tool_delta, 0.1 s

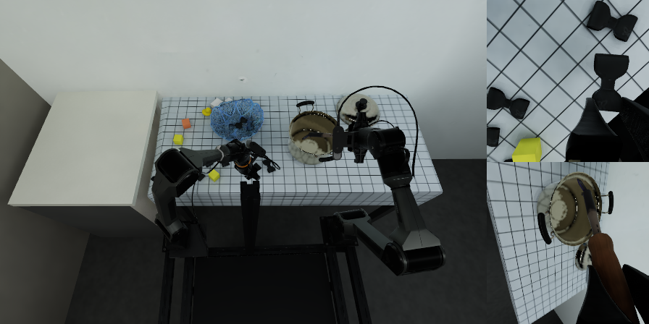R 319 678 434, -2 80 60, -1 -60 80, 30. L 1 946 434, 17 98 10, 70 -5 -72, 32. Camera 1008, -2 89 46, 100 2 0

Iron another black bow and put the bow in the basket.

R536516503502503496470 L500465475495499486468
